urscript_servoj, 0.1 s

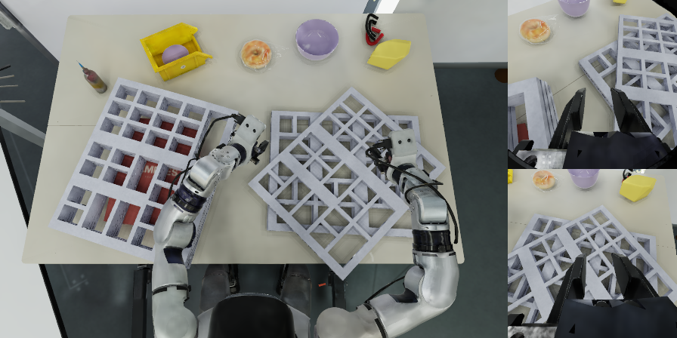R joints -68 -81 45 20 80 49 14, 400 -295 156, 75 15 -65, 20 -98 0, 34. L joints -80 25 -33 28 -57 64 0, 436 -6 119, 58 -50 -64, -63 -77 4, 35. Camera 149 2 880, 26 1 -97, 1 -100 -1
servoj([-1.1905, -1.4162, 0.7828, 0.3489, 1.3912, 0.8472, 0.2368]) # right
rq_move(148) # right
servoj([-1.3893, 0.4363, -0.5801, 0.4809, -1.0011, 1.1093, 0.0044]) # left
rq_move(147) # left

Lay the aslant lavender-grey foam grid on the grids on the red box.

servoj([-1.3018, -1.4109, 0.7552, 0.4654, 1.4158, 0.9600, 0.1406]) # right
rq_move(147) # right
servoj([-1.3808, 0.3220, -0.6214, 0.5087, -0.9674, 1.0455, 0.0501]) # left
rq_move(146) # left
